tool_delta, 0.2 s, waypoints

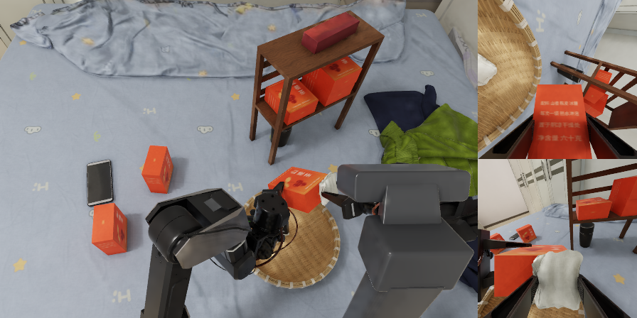R 239 653 329, -59 58 56, 76 16 63, 42. L 127 693 333, 38 43 82, -27 -80 54, 49. Camera 876, 2 85 53, 100 -2 0

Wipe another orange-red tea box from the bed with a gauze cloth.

R501513499499501500458 L499502500500499500457
